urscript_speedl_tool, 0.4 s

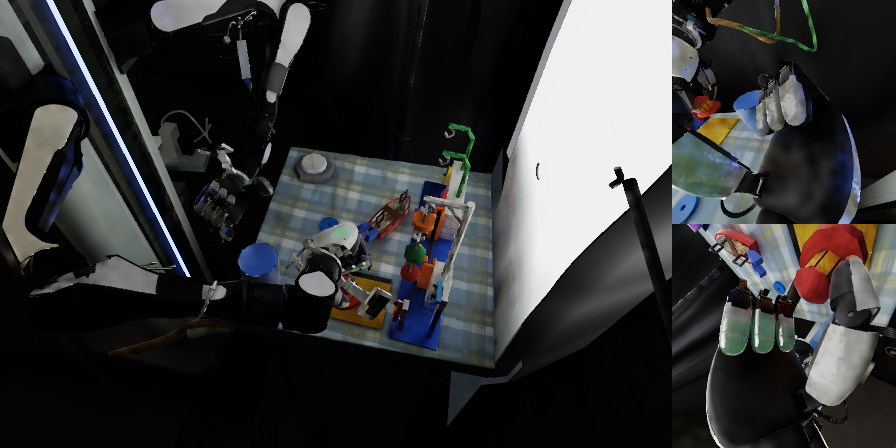R 16 721 405, -18 98 3, -14 0 -99, 34, tips 49 107 69, 59 55 80, 27 85 -4, 45 78 -12, 57 81 -32. L -168 648 526, 71 -20 -68, -61 31 -73, 89, tips 31 -132 75, 37 -17 85, 18 -76 6, 34 -76 -8, 48 -75 -21. Camera 815, 0 79 61, 100 0 0

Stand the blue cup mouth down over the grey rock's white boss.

speedl(in_tool([0.000, 0.000, 0.000, 0.00, 0.00, 0.00]), a=5) # right
rq_move(203) # right
set_thumb([0.000, 0.000, 0.000]) # right
set_index([0.000, 0.000, 0.000]) # right
set_middle([0.000, 0.000, 0.000]) # right
set_ring([0.000, 0.000, 0.000]) # right
set_little([0.000, 0.000, 0.000]) # right
speedl(in_tool([-0.010, 0.031, 0.013, 0.04, -0.20, -0.19]), a=5) # left
rq_move(1) # left
set_thumb([0.000, 0.000, 0.000]) # left
set_index([0.000, 0.000, 0.000]) # left
set_middle([0.000, 0.000, 0.000]) # left
set_ring([0.000, 0.000, 0.000]) # left
set_little([0.000, 0.000, 0.000]) # left
